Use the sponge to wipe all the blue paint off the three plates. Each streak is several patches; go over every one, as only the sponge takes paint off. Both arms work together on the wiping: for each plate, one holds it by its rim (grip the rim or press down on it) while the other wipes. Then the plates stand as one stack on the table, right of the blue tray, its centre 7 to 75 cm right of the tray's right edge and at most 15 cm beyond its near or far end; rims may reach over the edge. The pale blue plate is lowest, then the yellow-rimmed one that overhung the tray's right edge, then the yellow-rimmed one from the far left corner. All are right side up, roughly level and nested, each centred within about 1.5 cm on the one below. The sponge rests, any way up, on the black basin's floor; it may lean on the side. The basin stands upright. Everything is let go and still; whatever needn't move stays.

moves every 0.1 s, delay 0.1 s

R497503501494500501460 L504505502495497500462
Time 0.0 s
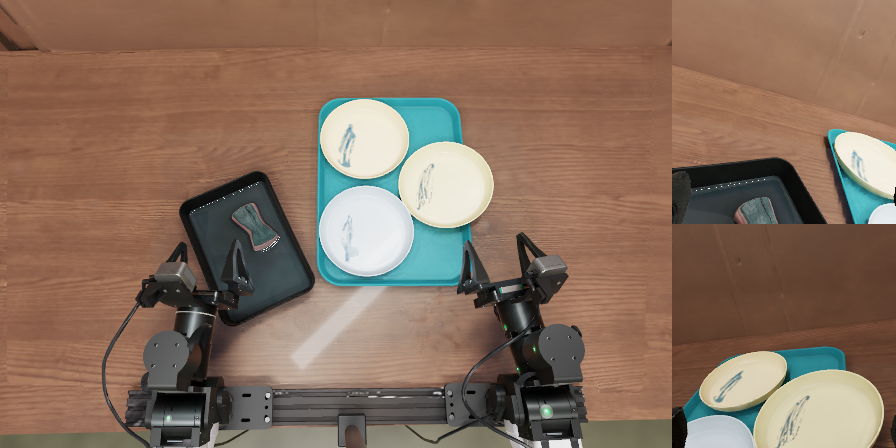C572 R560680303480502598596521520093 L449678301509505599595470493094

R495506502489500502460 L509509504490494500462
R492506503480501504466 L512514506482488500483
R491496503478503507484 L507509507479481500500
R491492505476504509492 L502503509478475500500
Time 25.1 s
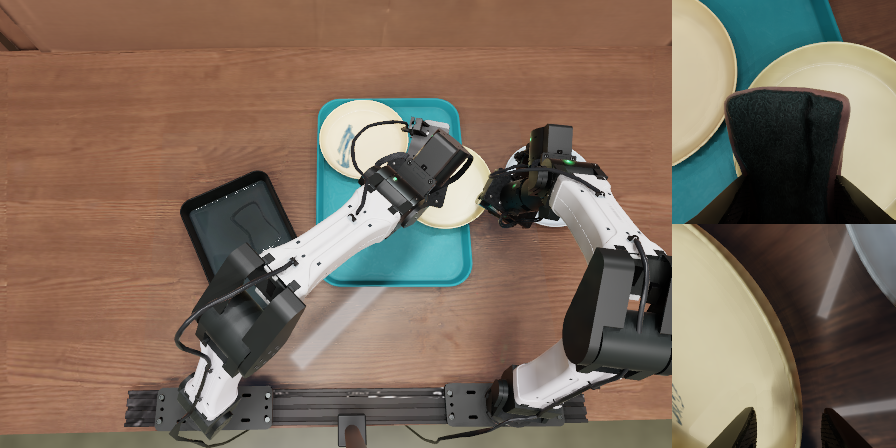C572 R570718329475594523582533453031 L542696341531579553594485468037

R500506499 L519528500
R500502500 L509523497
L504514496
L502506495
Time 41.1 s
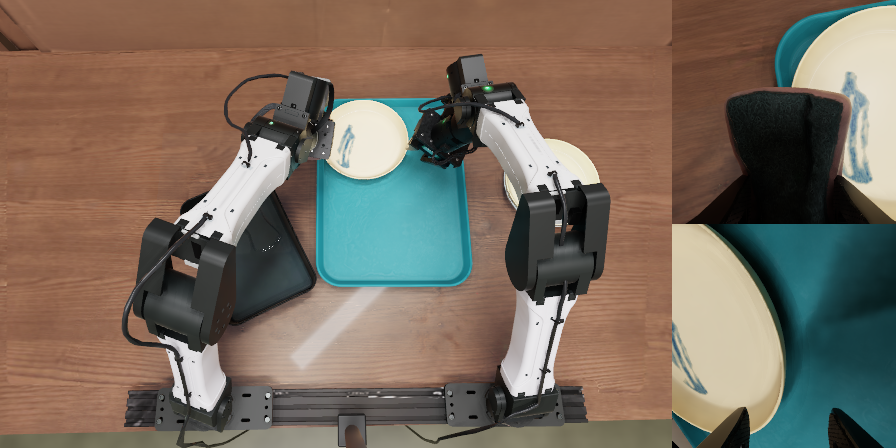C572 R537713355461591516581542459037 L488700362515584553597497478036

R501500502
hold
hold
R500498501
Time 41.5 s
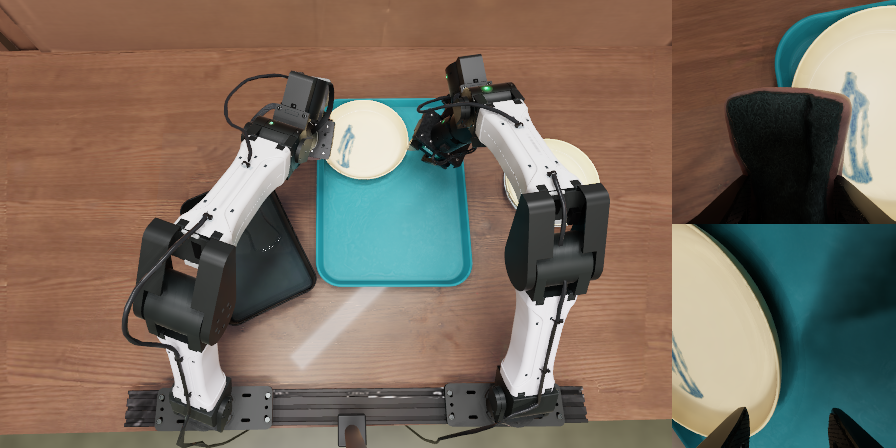C572 R538713355463592516582540458037 L488700362515584553597497478036

R500498501
R500498501
R499498501
R499498501
R500498501
R500498501
R500498501
R500498501
hold
R499498501
hold
hold
R500498501
R500498501
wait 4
R495506501 L513498503
R489513502 L526497506
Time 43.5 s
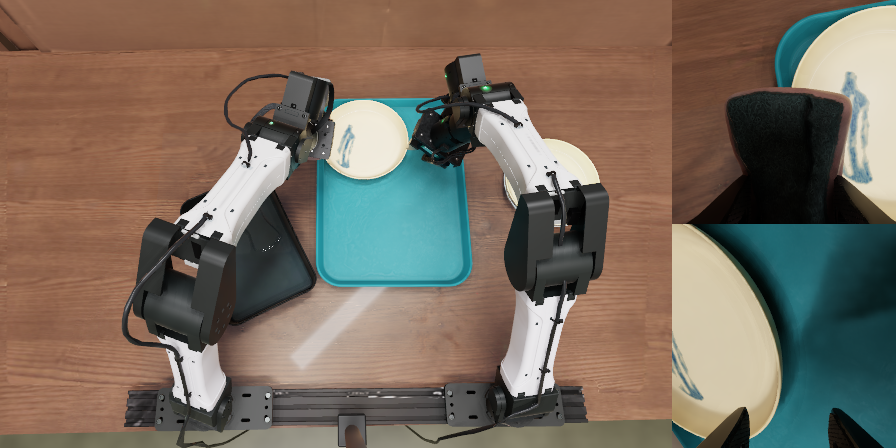C572 R538713356464592517582540459037 L488700362515584552597497478036

R487518501499500500493 L546492512502500499490
R487525498497500500493 L561485516505500499490
R492528497496501499500 L558485516506499498490
R495528496496501499500 L547491515505497499490
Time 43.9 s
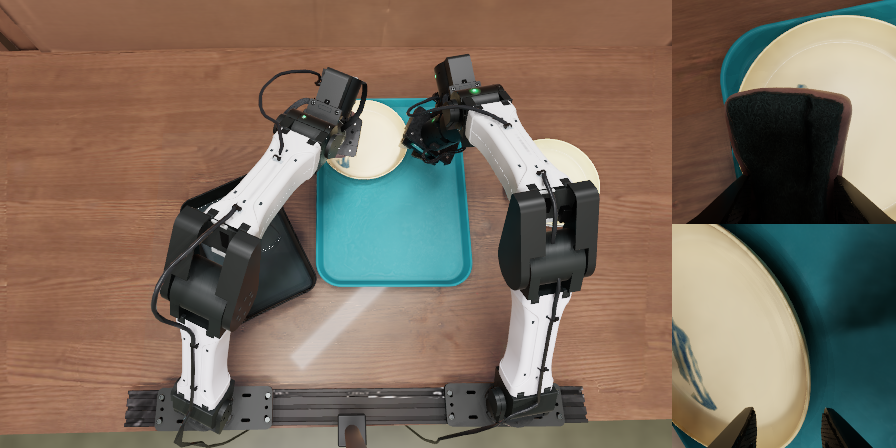C572 R533715358462590520582543461031 L503701364516584552597497475036

R496528495495501499500 L525505511503496499490
R497530493495501498500 L512515509503496500490
R499527492495501498500 L505510507503497500490
R500521491495501498500 L501505502
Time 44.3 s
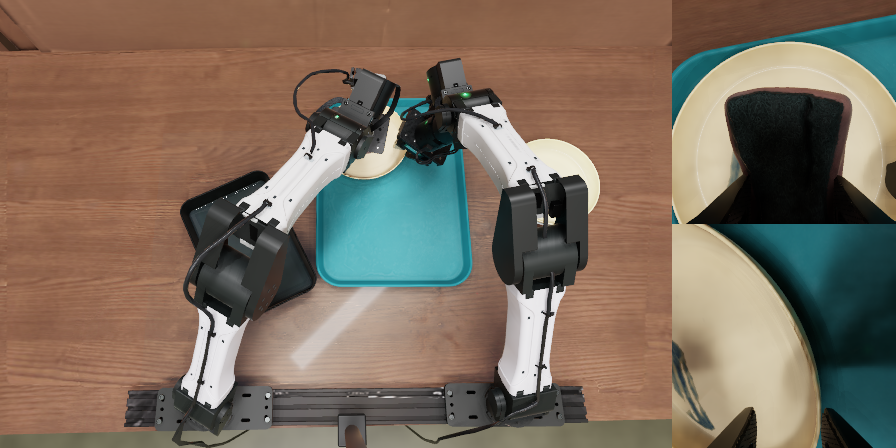C572 R531719360462590521581543461031 L512703367517582554597496476036

R502518489494501498500 L501502499
R502518489495500499500
R502518489495500499500 L502501499
R502518489495500498500 L502501499
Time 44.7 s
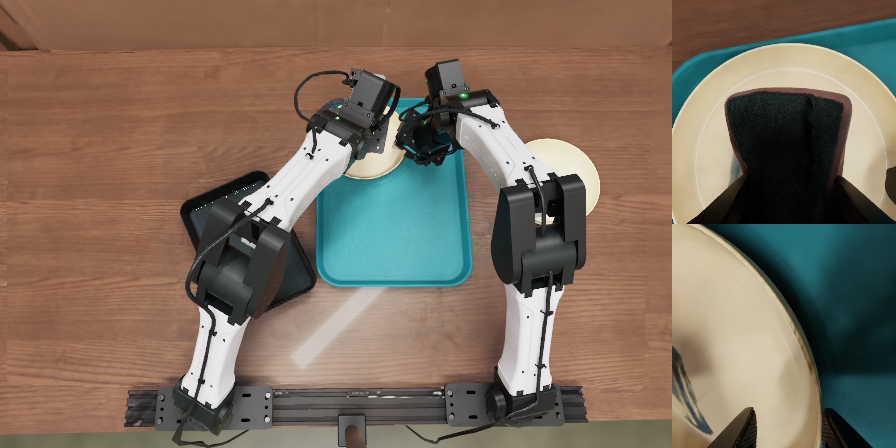C572 R531719360462590521581543461031 L512704368516582555597496477036

R502515491495500499500 L502501499
R501510494497500499500
R501505496
R501502498
